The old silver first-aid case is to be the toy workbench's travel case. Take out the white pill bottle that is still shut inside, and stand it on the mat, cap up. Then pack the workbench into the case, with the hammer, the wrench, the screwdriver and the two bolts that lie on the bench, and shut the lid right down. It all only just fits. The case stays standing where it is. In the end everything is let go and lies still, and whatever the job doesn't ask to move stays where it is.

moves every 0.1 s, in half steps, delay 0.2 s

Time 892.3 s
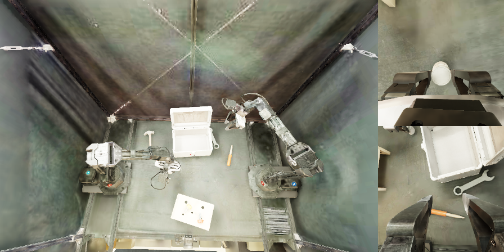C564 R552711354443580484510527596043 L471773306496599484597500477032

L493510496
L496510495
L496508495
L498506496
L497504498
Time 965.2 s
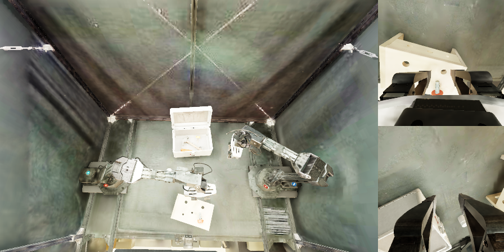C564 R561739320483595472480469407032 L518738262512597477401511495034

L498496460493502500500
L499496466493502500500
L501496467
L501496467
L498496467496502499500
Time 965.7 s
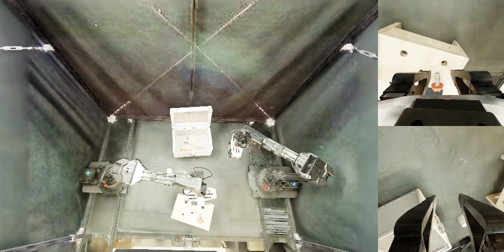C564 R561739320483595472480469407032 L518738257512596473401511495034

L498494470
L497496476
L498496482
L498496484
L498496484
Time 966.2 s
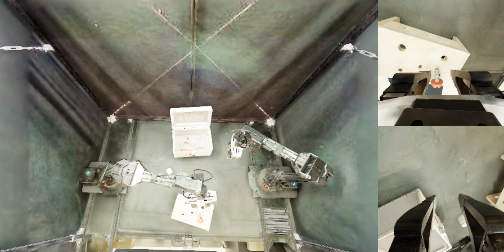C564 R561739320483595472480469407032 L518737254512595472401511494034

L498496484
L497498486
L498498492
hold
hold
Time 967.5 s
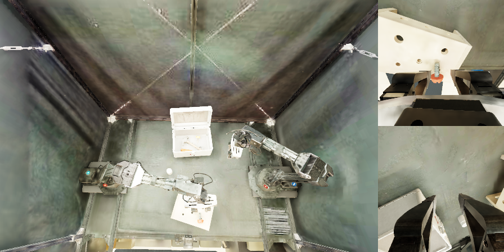C564 R561739320483595472480469407032 L518738248513595470401512495034

L497532498
L498536503
L496532502
L496530502
L496526499
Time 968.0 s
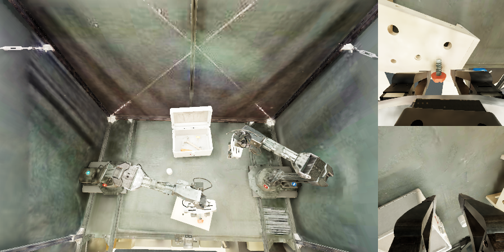C564 R561739320483595472480469407032 L518742244513595470401512495034

L494526501
L496526499
L496522499
L493516500
L494510501
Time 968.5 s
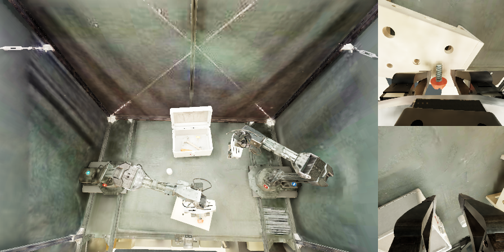C564 R561739320483595472480469407032 L518746244513595470401512494034

L494508501
L494508501
L494508501
L496506499
L497502501
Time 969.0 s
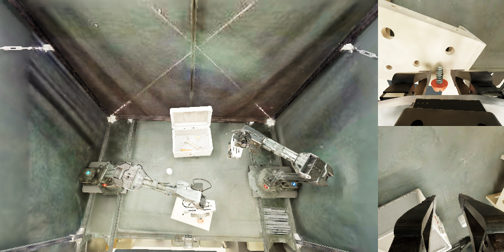C564 R561739320483595472480469407032 L518747244513595471401512494034

hold
hold
hold
L500500500500502500465
L500500500500502500465
L500498500500500500479
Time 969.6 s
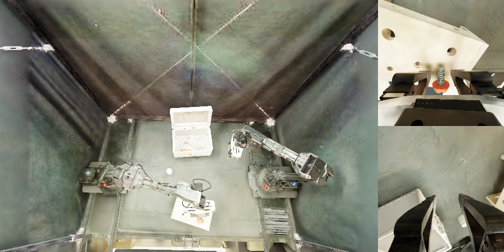C564 R561739320483595472480469407032 L517748244512595471401511495028

L502498501500500500489
L502500501500500500489
L502498501500500500490
hold
hold
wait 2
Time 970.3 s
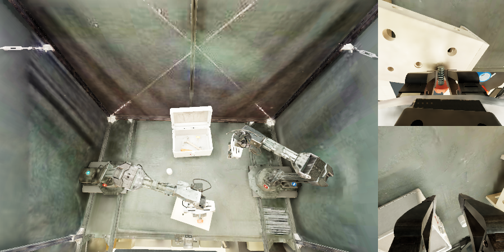C564 R561739320483595472480469407032 L517748244512595471401511496011

hold
hold
L498470506500506500490
L497438515501512498490
L493448543502524497490
L493472572504532493490
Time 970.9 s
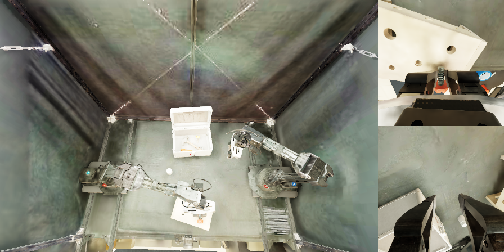C564 R561739320483595472480469407032 L517747244511595471401511497011

L498480568502524494490
L493482572503526495490
L486486575503532495490
L486486560502526497490
L488486569503526495490
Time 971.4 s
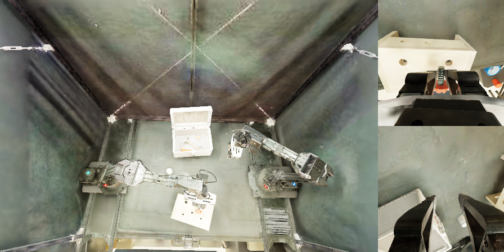C564 R561739320483595472480469407032 L516742256506596471403513522011

L486486575503532495490
L488486562503526495490
L488486569503526495490
L486486575504532493490
L487486563503526495490
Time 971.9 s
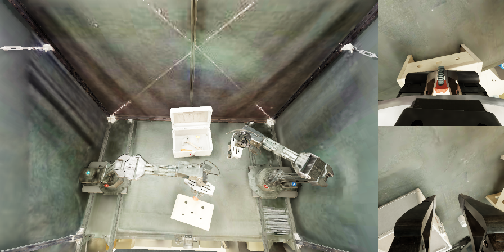C564 R561739320483595472480469407032 L514742270502596472412515545011

L487486570505524496490
L486486575505532496490
L489486563503526495490
L492486569503526495490
L491488575504532493490
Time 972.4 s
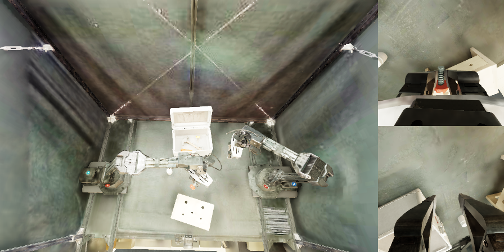C564 R561739320483595472480469407032 L511742284497597475426515565011

L492490562503526495490
L493494568505524496490
L492494577506532494490
L494498563505526496490
L492498569503526495490
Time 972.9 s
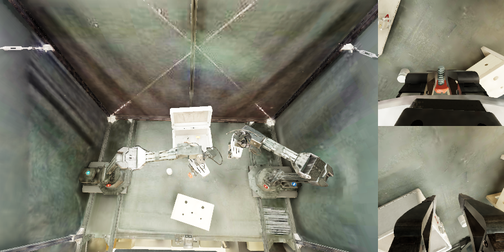C564 R561739320483595472480469407032 L509740298495597478444516581011

L492498574505532496490
L491500564504524498490
L492500569505526496490
L493500575505532496490
L494500563505526496490
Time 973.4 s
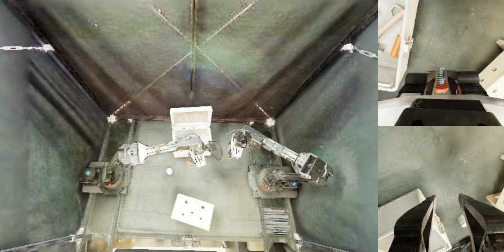C564 R561739320483595472480469407032 L507739311493598482463514592011

L491498568503526495490
L492496574503532495490
L494498563503524495490
L491498568505524496490
L492496574505532496490
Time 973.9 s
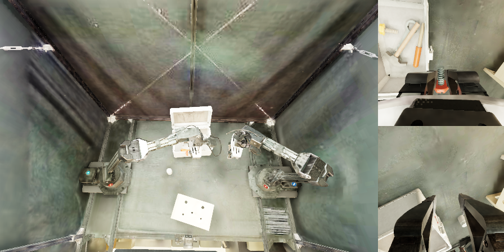C564 R561739320483595472480469407032 L506739327492599487490513599011

L494498563505526496490
L491504568505526496490
L492512574506534494490
L493512558503526495490
L495536540503522495490
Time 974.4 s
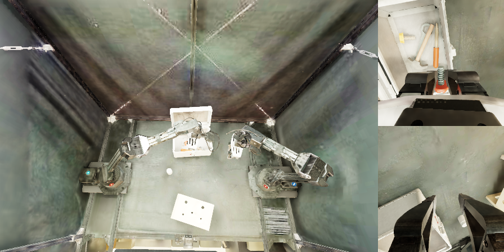C564 R561739320483595472480469407032 L504740340492599492514509599011

L500560522503528495490
L498558511504524498490
L497558505502512497490
L497564501
L498564499
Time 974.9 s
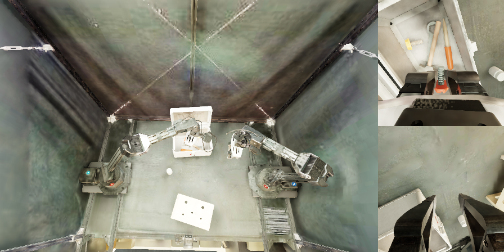C564 R561739320483595472480469407032 L503749348493600495533507594011

L499552497
L497548498
L497544498
L497542498
L495536497
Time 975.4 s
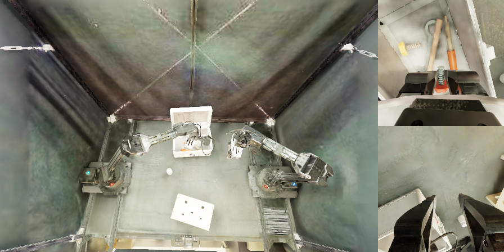C564 R561739320483595472480469407032 L503762348495600496534505594011

L497528498
L495526497
L495524497
L497524498
L498522496
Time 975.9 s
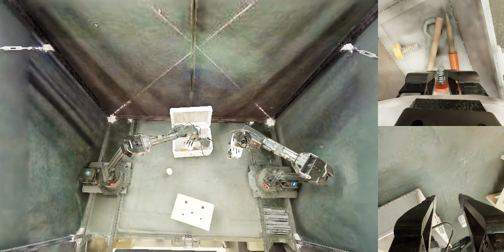C564 R561739320483595472480469407032 L503768348495600496534505594011

L495518497
L495514497
L495508497
L496506495
L496506495
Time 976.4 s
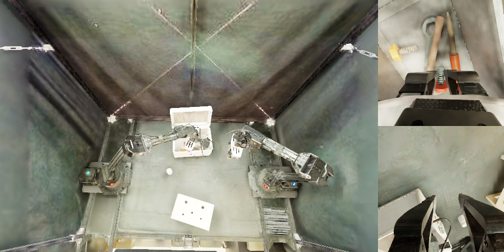C564 R561739320483595472480469407032 L503771348495600496534505594011

L495506497
L497502498
hold
hold
hold
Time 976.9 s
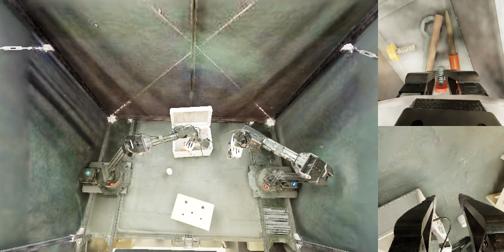C564 R561739320483595472480469407032 L503771348494600496535506594011

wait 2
R491500474509488501500 L501496503500500500516
R482500452517474504500 L501496503500500500516
R478500435519468503507 L502466501500500500512
R482502437519470503507 L502436501
R487500451517476504500 L505424503
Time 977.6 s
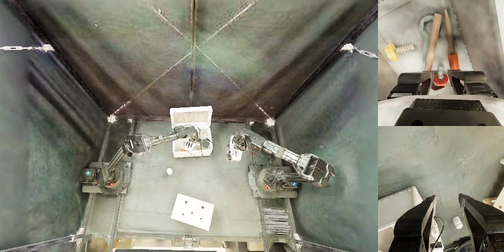C564 R559739316484596476488474404033 L502771348493600495535507594024

R488500456515478503505 L507410504
R489502459513478502500 L508402503503500495500
R488502456515478503500 L506396502503500495500
R493502467512484501500 L505416503502500494500
R489502462513480502500 L502418497504512491506
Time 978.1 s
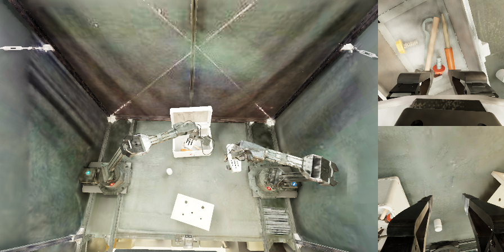C564 R555739305485598485508486401042 L502758347492600495535508593025

R487502455518476502500 L503412492507522486506
R487502455515476503500 L504414491507524486500
R487502451517474504507 L496438463506526484506
R486502452519474503507 L490462436506530484506
R487502455517476504500 L491474434506528484500
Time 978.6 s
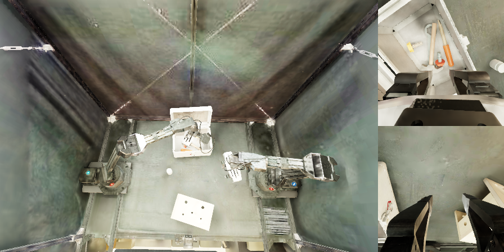C564 R552740296486599493524496403044 L502743347497600497546504589031

R487500455517474504500 L491484427507528486506
R482502455518474502500 L486492423506530484506
R482500455516474501500 L488494432504528486500
R478496454517474504506 L487494429504528486506
R476496453518474505506 L485498425506530487506
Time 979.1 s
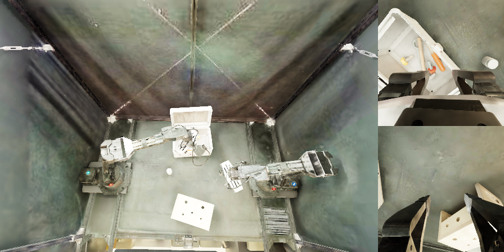C564 R549740286484599502542509409049 L499739332508600501565494576040

R478496454516476506500 L486498431505526489500
R479496452516474506500 L487498426505528489506
R477496451518472505500 L485500425504530486506
R478494454517474507500 L487500433504528486500
R476494453517474507500 L486500428504528486500
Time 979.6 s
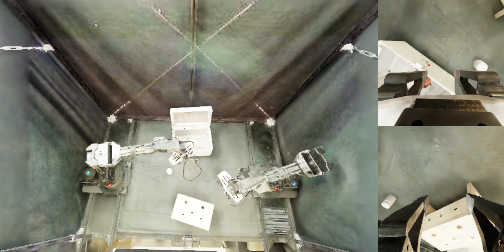C564 R546740278482598510556518419054 L496739319516599502577486562048

R476494450517474507500 L483502424505530489500
R478494454516476506500 L487502429505528489500
R479494452516474506500 L487504426505528489500
R478494450518472505500 L485504425506530487500
R479492452516476506500 L485504432505528489500
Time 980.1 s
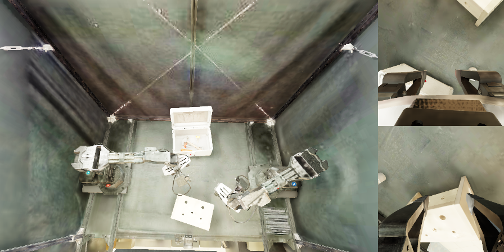C564 R542740267476595518571530436054 L493738302527596500588475540051

R480492451516474506500 L486506428505528489500
R477492448518472505500 L483508424505530489500
R480492455517474507500 L485506432504528491500
R479492452518472505500 L485506430504528491500
R477492448518470505500 L484508427505530489500
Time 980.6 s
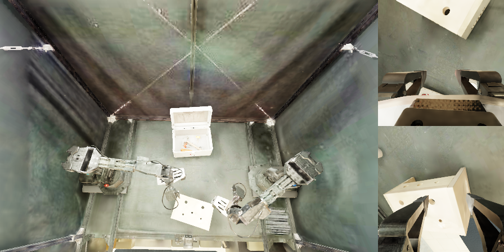C564 R538741256470592525580538454054 L489738286537593497592465519051

R479492452516474506500 L486508431507528490500
R480492451516474506500 L484508427505528489500
R481492453516474506500 L485508432504526491500
R482492455516476506500 L487508436506526492500
R485488468511482505500 L491510456503518495500
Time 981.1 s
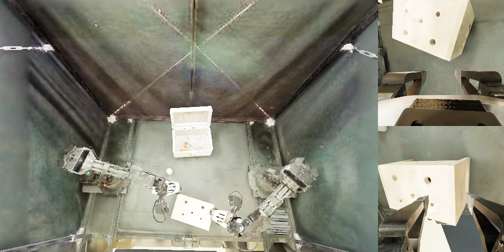C564 R534741247463588529586544475054 L486738271544590491590456497051

R491488482507490504500 L493508464503514495500
R493488493502494504500 L492508468502512497500
R496490495 L492510468502512497500
R496490495 L496508471502510497500
R496488495 L495508475504508498500
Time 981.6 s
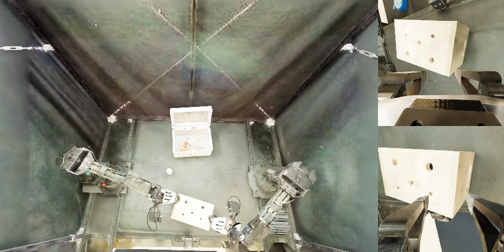C564 R532741242460586531587546484054 L484738262547587487586451485051

R499490494 L494510479503508499500
R498492496 L494510479501508498500
R498494499 L496510481501506498500
R498494499 L496510481500506500500
R500496500 L497508486
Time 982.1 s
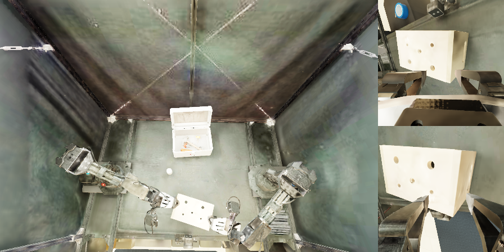C564 R532740241459586531587547486054 L483738258549586486583449478051

R500496500 L498510492
L499510494
L501510496
L501510496
L501510496
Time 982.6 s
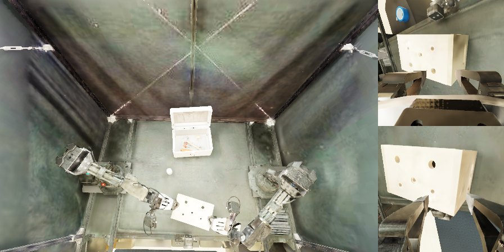C564 R532740241458586530587547486054 L483738257549586484582448476051

L499510497
L499510497
L498506499
L498504499
hold
hold
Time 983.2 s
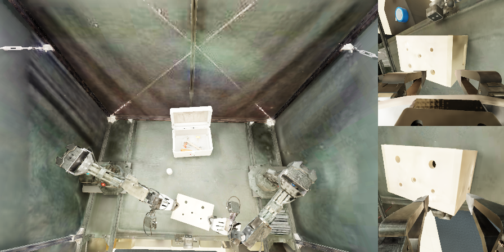C564 R532740241458586530587547486054 L483739256549586484583449476051

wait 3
R493518503 L506518499
R492532502 L509532497
R489542505 L511536498
R491546511 L511530498
R491542513 L510524499
R493536514 L507518500
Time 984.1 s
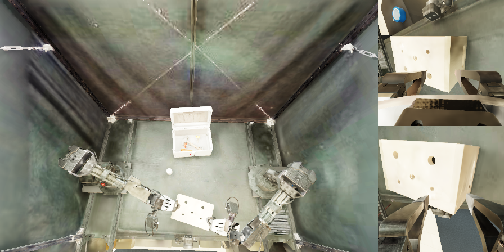C564 R531742240457586528587548487054 L484743255548586484583450476051

R493534514 L506516502
R493534514504504498500 L506516502501498498500
R494534516504504498500 L508514503
R494532516504504498500 L506514502
R497528515504504498500 L503508499
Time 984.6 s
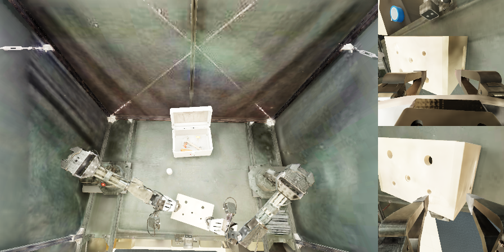C564 R529746240456585528586549487054 L485748255548586485583450475051

R499520516504504498500 L504504501
R500518514502504497500 L502500501
R500516514
R500516514502504497500
R501516513502504497500
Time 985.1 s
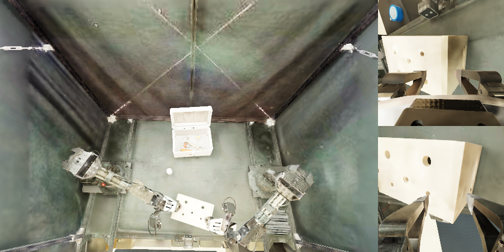C564 R528748240456585528586549487054 L486750255548586485583449475051

R501514510
R501510506
R501504503
L502496501
hold
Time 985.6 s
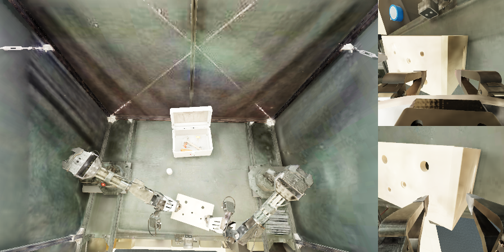C564 R528750242457585530587548486054 L486750255548586485583449476051

hold
R486494503 L511494498
R475490505501502503500 L519490496499498497500
R469486506499502504500 L525488495
R472484503 L524490497
R476484503499498504500 L521490497498500496500
R474482507500500507500 L522486496497500493500
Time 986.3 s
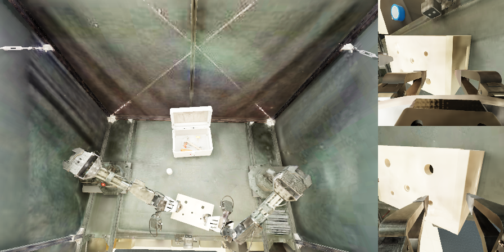C564 R526750243458585531586548485054 L487749255549586485583449476052

R472482513500502507500 L524484497497500493500
R468480515499502509500 L526482498498500492500
R466478518501502510500 L527480496498500492500
R462478520501504510500 L529478496497500491500
R462478520501504510500 L528478494497500491500
R462478520501502510500 L527480496498500492500
R465478520501502510500 L528478497497500491500
R465478520501502510500 L528478494497500491500
R464478522501504510500 L528478497497500491500
R464478522501504510500 L528478497497500491500
R464478522501502510500 L528480497498500492500
R464478522501502510500 L528478497497500491500
R465478520501502510500 L527480496498500492500
R462478520501504510500 L528480497499500490500
R464458522499504512500 L529460496496500488500
R465440520498504513500 L529440496494500487500
R466418523498504513500 L527418496496500488500
